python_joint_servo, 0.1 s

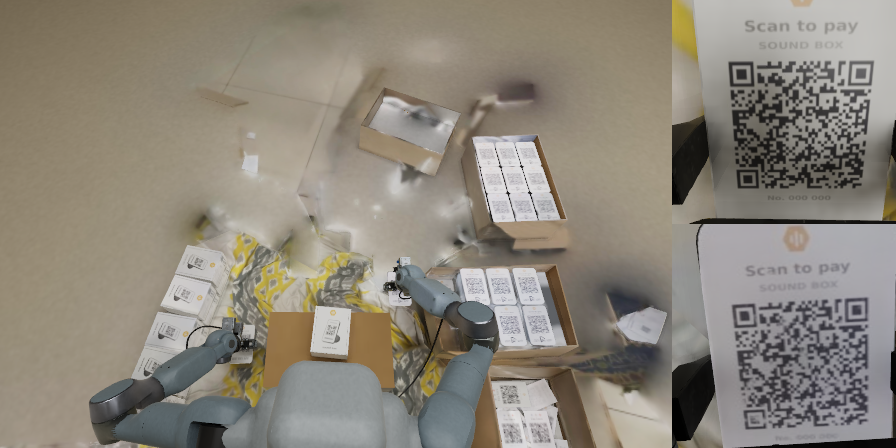R joints -3 61 -77 52 116 -33 23, 551 -244 34, 18 1 -98, 6 -100 0, 92. L joints 57 -26 25 -92 -92 27 -29, 292 382 34, 18 1 -98, 7 -100 0, 92. Camera 27 -15 1568, 48 3 -88, 5 -100 -1
right.servo_j([-0.049, 1.067, -1.337, 0.915, 2.016, -0.572, 0.401])
right.gripper.move(0.092)
left.servo_j([1.002, -0.451, 0.444, -1.602, -1.613, 0.476, -0.507])
left.gripper.move(0.092)

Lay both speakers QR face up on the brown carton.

right.servo_j([0.039, 1.015, -1.404, 1.033, 2.107, -0.570, 0.455])
right.gripper.move(0.051)
left.servo_j([0.964, -0.365, 0.471, -1.707, -1.694, 0.474, -0.554])
left.gripper.move(0.052)
